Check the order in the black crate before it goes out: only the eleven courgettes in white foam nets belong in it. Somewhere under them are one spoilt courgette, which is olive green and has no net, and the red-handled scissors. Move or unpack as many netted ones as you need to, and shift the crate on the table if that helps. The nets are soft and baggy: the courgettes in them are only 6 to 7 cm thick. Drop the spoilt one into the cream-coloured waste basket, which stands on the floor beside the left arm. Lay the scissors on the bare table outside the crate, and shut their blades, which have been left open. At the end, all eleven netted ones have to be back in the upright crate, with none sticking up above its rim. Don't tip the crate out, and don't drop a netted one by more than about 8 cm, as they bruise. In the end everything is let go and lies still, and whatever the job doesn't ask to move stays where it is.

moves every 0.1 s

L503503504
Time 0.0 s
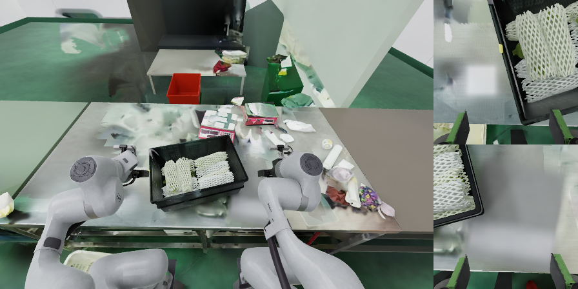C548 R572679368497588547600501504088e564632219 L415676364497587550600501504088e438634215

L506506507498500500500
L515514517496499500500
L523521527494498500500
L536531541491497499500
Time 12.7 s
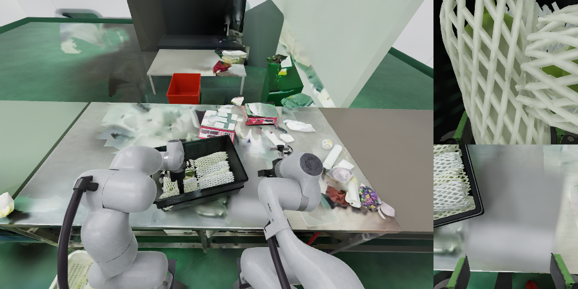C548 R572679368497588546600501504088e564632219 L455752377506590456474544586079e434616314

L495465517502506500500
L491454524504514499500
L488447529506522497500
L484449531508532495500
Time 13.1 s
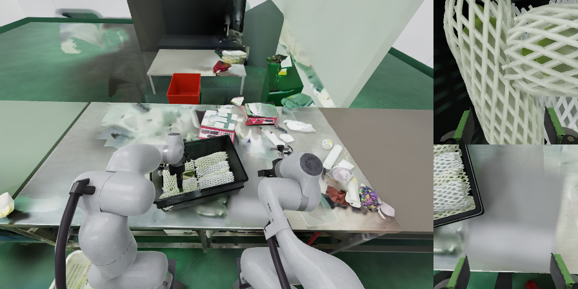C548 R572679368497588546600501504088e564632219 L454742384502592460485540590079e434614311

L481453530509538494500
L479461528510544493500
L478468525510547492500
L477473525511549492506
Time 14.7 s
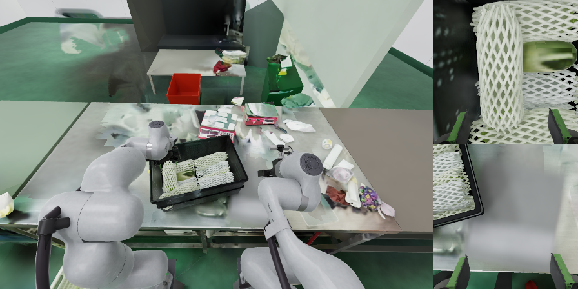C548 R572679368497588546600501504088e564632219 L436720407497600504596502528086e433608294

L500495498501503498500
L499495498501502498500
L499495498
L499496498
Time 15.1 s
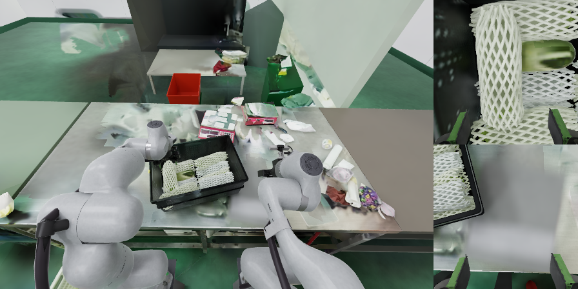C548 R572679368497588546600501504088e564632219 L435719407498600505596500527086e433608293

L500498498
hold
L502501500
L502501501
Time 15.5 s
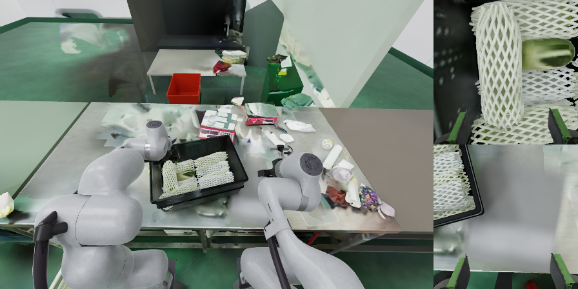C548 R572679368497588546600501504088e564632219 L436719406499600505596500526086e433608292

hold
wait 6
L499506502500500501500
L498511503500500503500
L496524503501499505500
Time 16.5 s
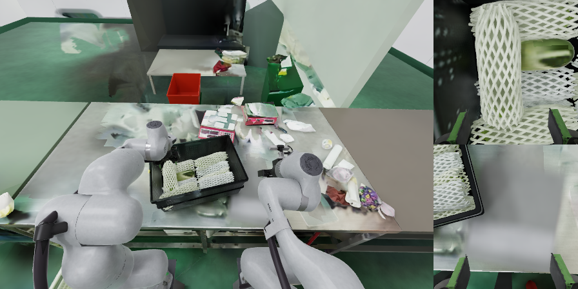C548 R572679368497588546600501504088e564632219 L436720406499600506597500526086e433608293

L493537504501499507500
L490551505501499509500
L489560506501499510500
L490562506500499508500
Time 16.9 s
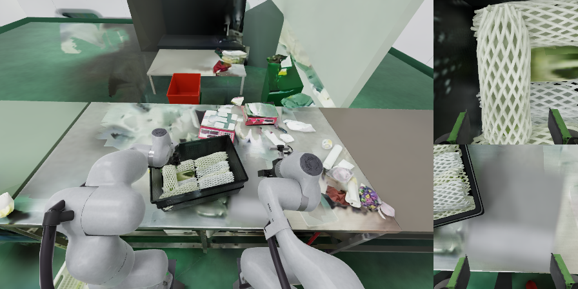C548 R572679368497588546600501504088e564632219 L434733407492599507596506527086e432609299

L491561506500499506500
L492552506500499504500
L491544506500500503500
L491533505500500503500
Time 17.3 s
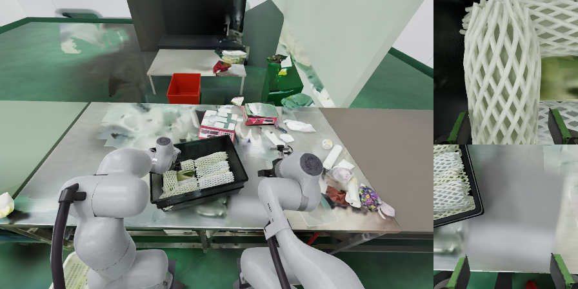C548 R572679368497588546600501504088e564632219 L433748408491599506596507528086e431613309

L491524505500500503500
L493515504501500504500
L494510504501500504500
L495506504501500503460
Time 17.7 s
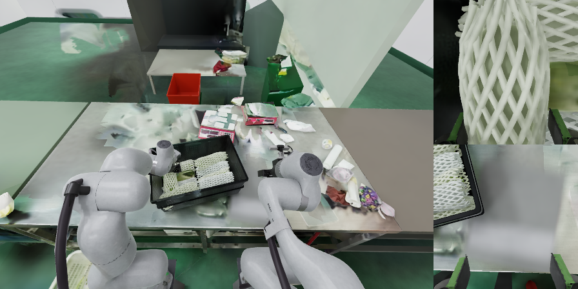C548 R572679368497588546600501504088e564632219 L432753408490599507596507528085e430615313

L495504503500500503460
L495503503500500503460
L497503503500500503460
L497503503500500503460
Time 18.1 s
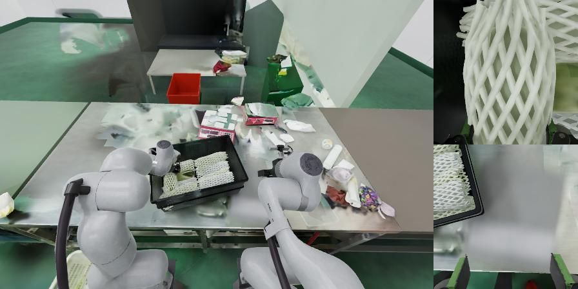C548 R572679368497588546600501504088e564632219 L431753408490599507596508528068e430615313

L497503503500500503460
L497503503
L497503503
L497503502
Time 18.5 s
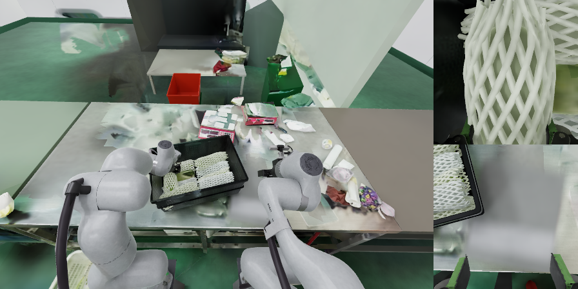C548 R572679368497588546600501504088e564632219 L431753409488599507596509528068e430615313

L498503501
L498499501
L499494502
L501483503
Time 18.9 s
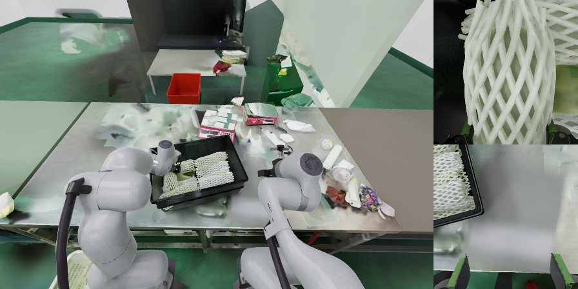C548 R572679368497588546600501504088e564632219 L431753409488599507596510528068e431615313

L502473503
L505458504
L509444504
L512438502
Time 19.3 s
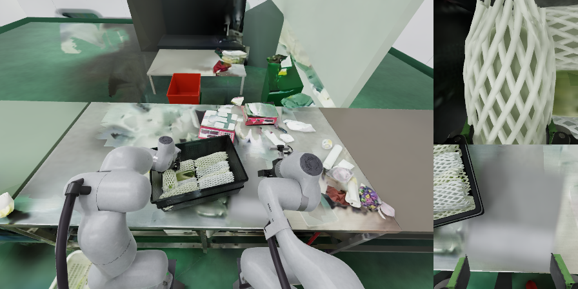C548 R572679368497588546600501504088e564632219 L430747412486599505595512529068e431615312

L515436498
L514445495501502497490
L513456492501502497490
L511470492500502497490
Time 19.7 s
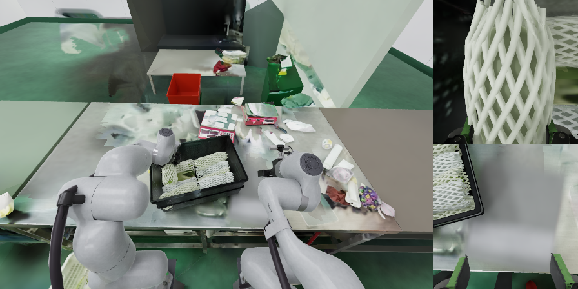C548 R572679368497588546600501504088e564632219 L431736413484599506595513530068e432612307

L510479491500502496490
L510483492500502496490
L510484493500503496490
L510484493500503496490
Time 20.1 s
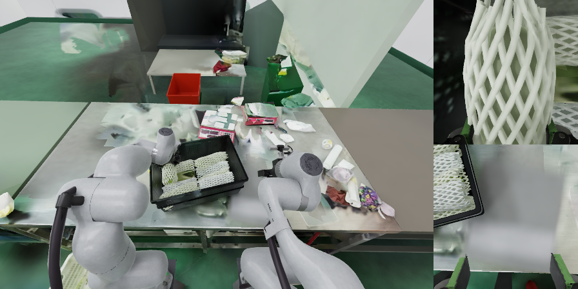C548 R572679368497588546600501504088e564632219 L432735413485599506595513530068e432612306

L510484493500503496490
L508485493500502497490
L504487494
L501492495
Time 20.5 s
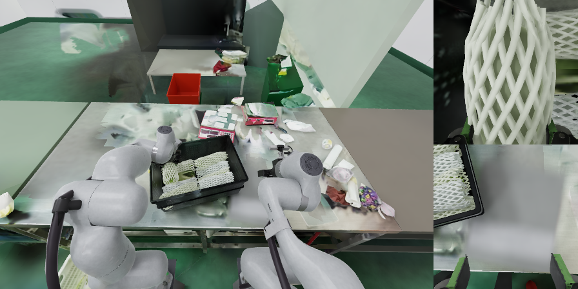C548 R572679368497588546600501504088e564632219 L434731412488599506596510528068e432611303

L499498496
L498503497
L498505498
L499504500
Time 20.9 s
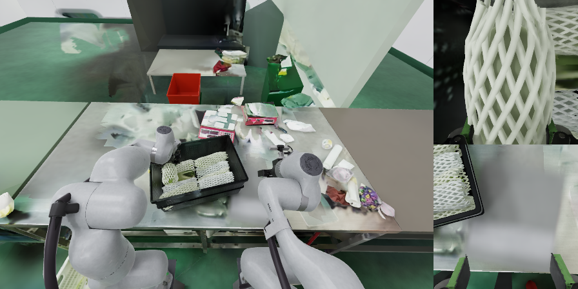C548 R572679368497588546600501504088e564632219 L434730411488599506596510528068e432610301

L500502502
L501501504
L502501504
L501501504
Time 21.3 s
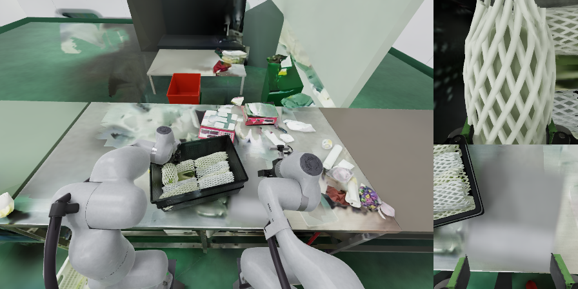C548 R572679368497588546600501504088e564632219 L434730411488599506596510528068e432610302

L501501503
L500502502
L500502502
L500502502
L500502501
L500502501
hold
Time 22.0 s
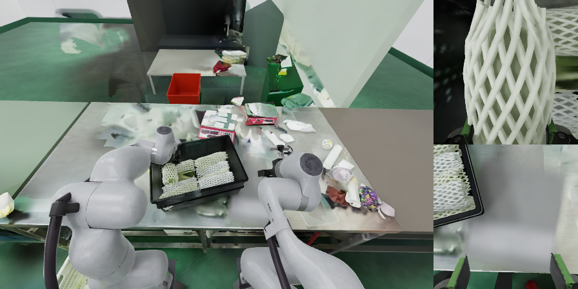C548 R572679368497588546600501504088e564632219 L434731411488599507596510527068e432610302

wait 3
L500499501
L501499500500497501490
L501499500500494501490
L503500497499485501490
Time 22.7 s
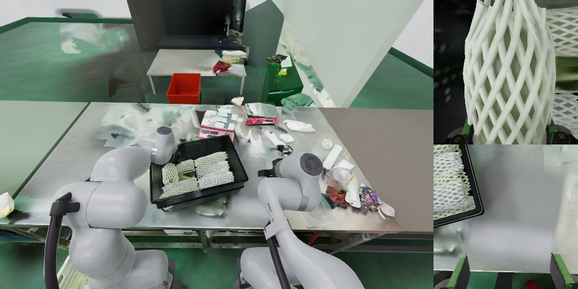C548 R572679368497588546600501504088e564632219 L434731411488599506595509530068e432610302

L505501494499478502490
L509502490497469502490
L512502488496462503490
L514503486495455503490
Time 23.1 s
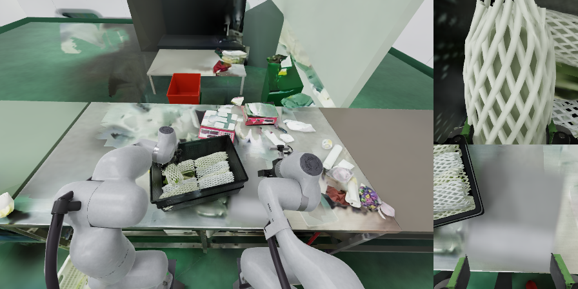C548 R572679368497588546600501504088e564632219 L436732408487599501581510558068e433611303

L515503486495451504490
L515504486495449504490
L515504485495448503490
L515505485494448503490
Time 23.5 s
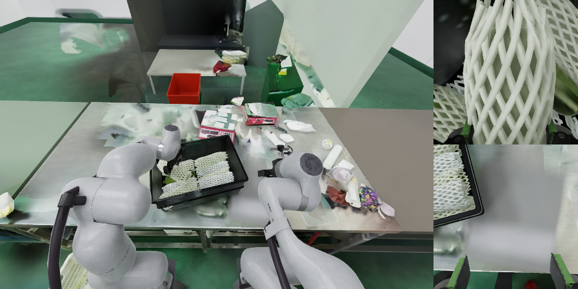C548 R572679368497588546600501504088e564632219 L441733404487599490542515590068e434612306

L514506484494448503490
L513513484494451503490
L512519484495455503490
L510528484495463503490
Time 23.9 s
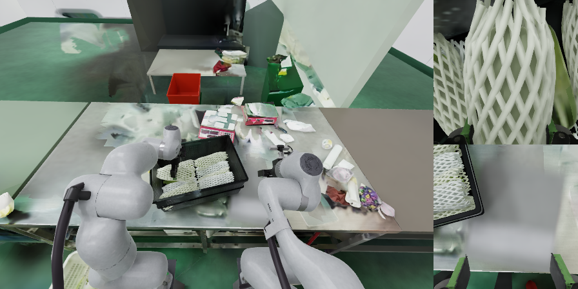C548 R572679368497588546600501504088e564632219 L445737400494598481495519598068e434613309

L508534485495469503490
L506537486497478502490
L505539487498485502490
L504532486499491502490
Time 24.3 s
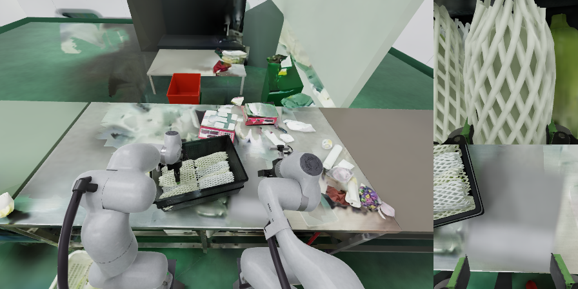C548 R572679368497588546600501504088e564632219 L447748398497597477475521594068e434616314

L503525484499495502490
L503515484499497502490
L503508484499497502490
L502503485
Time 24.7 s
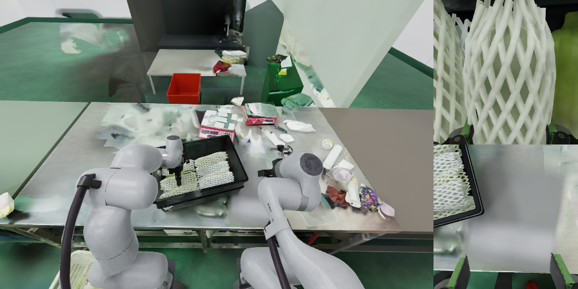C548 R572679368497588546600501504088e564632219 L448753396497597476473522594068e435617317

L501500487
L501500487500498501514
L500499488500498501510
L500499488500498501510
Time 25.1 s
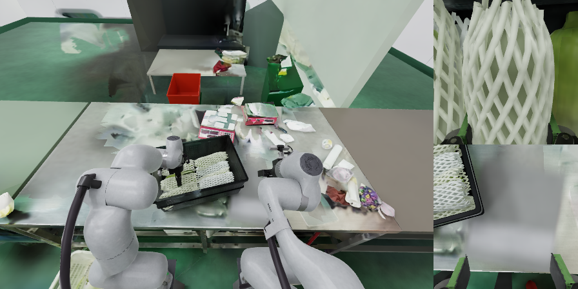C548 R572679368497588546600501504088e564632219 L448753396498597477473522594076e435617316

L500499487500498501505
L500500487
L500500488
L500501489
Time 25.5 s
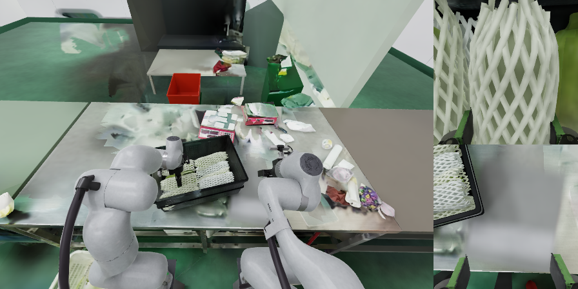C548 R572679368497588546600501504088e564632219 L448753395497597477472521594078e435616315

L500502491
L499503493
L499503495
L499503498
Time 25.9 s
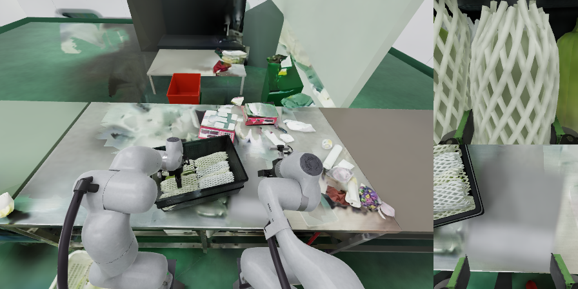C548 R572679368497588546600501504088e564632219 L448753393497597477471521593078e435615314

L500503500
L500500500
L501498502
L501493501
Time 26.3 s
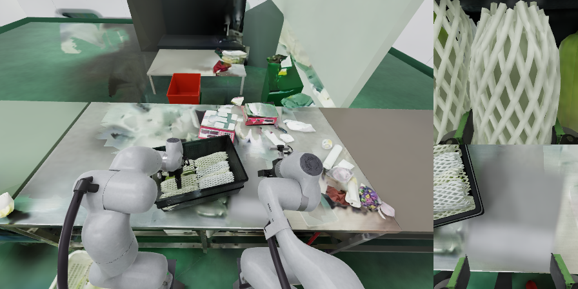C548 R572679368497588546600501504088e564632219 L448753392497597477471521593078e435615313

L502489500
L502484497
L503478494
L503471492
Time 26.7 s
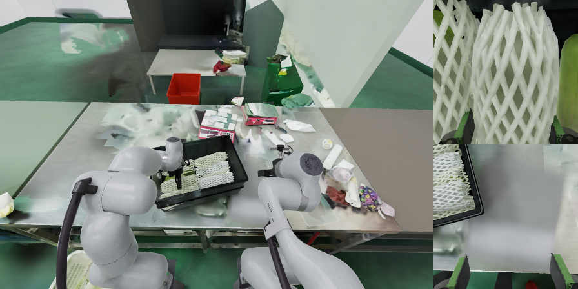C548 R572679368497588546600501504088e564632219 L448751390497597476471522593078e435614312

L503466491
L502459497502501501500
L501455504504501501500
L499450521506501502500
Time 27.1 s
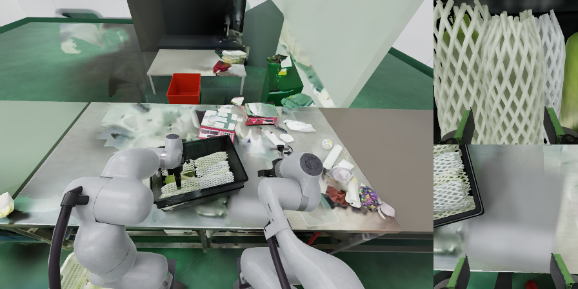C548 R572679368497588546600501504088e564632219 L449743388497597476471522593078e435612305

L496448535509501502500
L493448552511501503507
L490449565513501505507
L487457566512502506509
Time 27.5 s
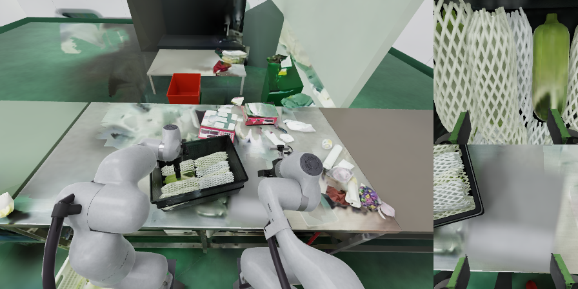C548 R572679368497588546600501504088e564632219 L449727400496599488471510595085e435610300

L486464563511502506500
L488476551508502505500
L489484542505501505500
L491493532503501505500
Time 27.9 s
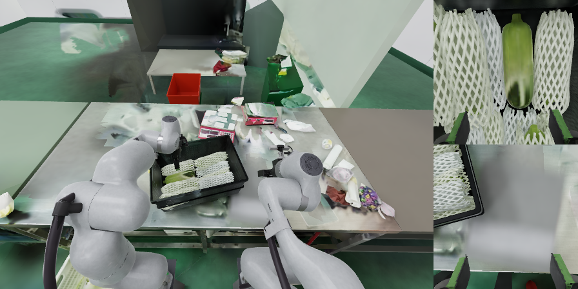C548 R572679368497588546600501504088e564632219 L447720410494600496472502596087e435610301

L492497525502501504500
L493498520501501504500
L493497518501501504500
L493496518501501504500
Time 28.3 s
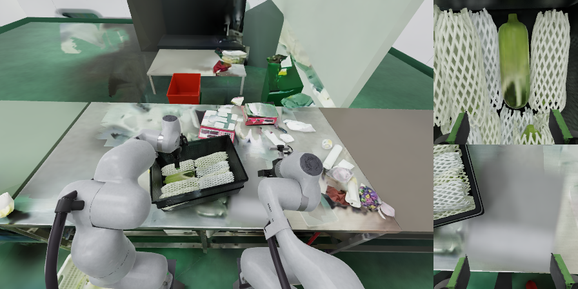C548 R572679368497588546600501504088e564632219 L446720411493600497472501596087e435611303

L493496518501501504500
L495497516
L497498511
L498499507
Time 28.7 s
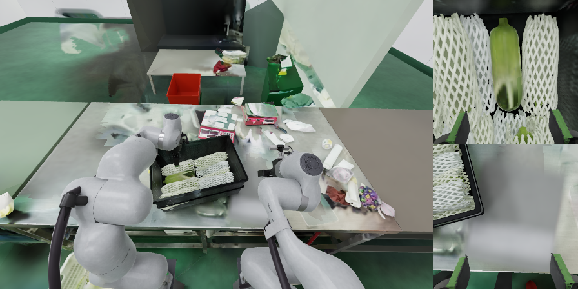C548 R572679368497588546600501504088e564632219 L445719415490599497472500596087e435612305

L499499502
hold
L500498497
L501498497
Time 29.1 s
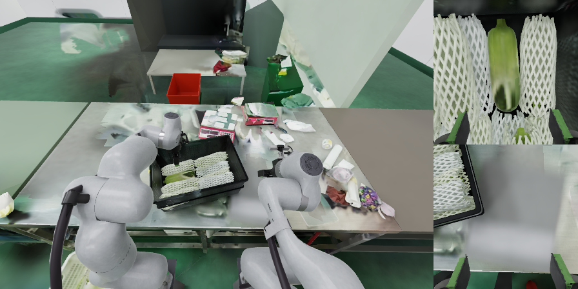C548 R572679368497588546600501504088e564632219 L444719416490599497472500596087e435612306

L500498497
L500498497
L500498497
L499498497
L499499497
L499499497
L500499497
